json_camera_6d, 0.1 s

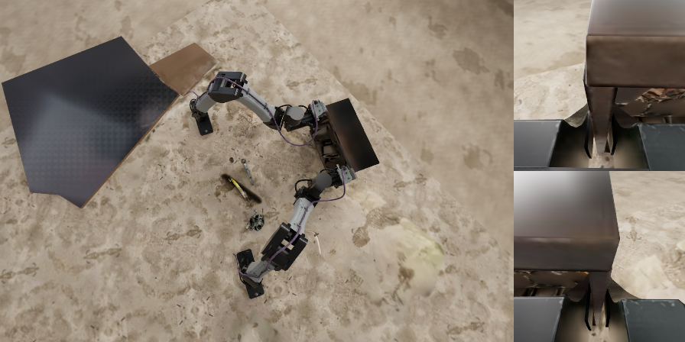R 392 4 906, 94 -33 8, 34 92 -17, 10. L 305 -247 963, 94 -33 10, 34 92 -18, 15. Camera 1070, 0 -21 -98
{"right": {"position": [0.392, 0.004, 0.906], "rotation": [0.020, -0.191, -0.981, 0.345, 0.923, -0.172], "gripper": 0.010}, "left": {"position": [0.305, -0.247, 0.963], "rotation": [0.031, -0.199, -0.980, 0.339, 0.924, -0.177], "gripper": 0.015}}

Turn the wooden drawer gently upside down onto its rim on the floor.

{"right": {"position": [0.374, -0.013, 0.908], "rotation": [-0.013, -0.186, -0.982, 0.421, 0.890, -0.175], "gripper": 0.000}, "left": {"position": [0.303, -0.218, 0.953], "rotation": [-0.022, -0.214, -0.977, 0.234, 0.949, -0.213], "gripper": 0.000}}
